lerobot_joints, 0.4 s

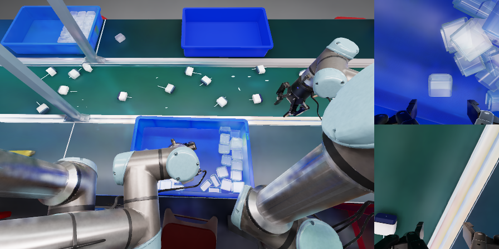R joints 61 -75 115 -119 -84 -142, 478 -396 48, -13 19 -97, -92 -40 4, 62. L joints 9 -95 142 -130 -66 -105, 285 57 63, 39 16 -91, -38 92 0, 75. Camera 74 -7 765, 41 2 -91, 2 -100 -1
{"right_j1.pos": 61.3, "right_j2.pos": -74.7, "right_j3.pos": 115.2, "right_j4.pos": -119.1, "right_j5.pos": -84.0, "right_j6.pos": -142.2, "right_grip.pos": 70, "left_j1.pos": 8.7, "left_j2.pos": -95.4, "left_j3.pos": 141.7, "left_j4.pos": -130.2, "left_j5.pos": -66.0, "left_j6.pos": -104.7, "left_grip.pos": 86}

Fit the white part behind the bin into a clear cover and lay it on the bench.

{"right_j1.pos": 82.2, "right_j2.pos": -68.1, "right_j3.pos": 108.9, "right_j4.pos": -125.2, "right_j5.pos": -85.5, "right_j6.pos": -132.6, "right_grip.pos": 71, "left_j1.pos": 8.7, "left_j2.pos": -95.4, "left_j3.pos": 141.7, "left_j4.pos": -130.2, "left_j5.pos": -66.0, "left_j6.pos": -104.7, "left_grip.pos": 87}
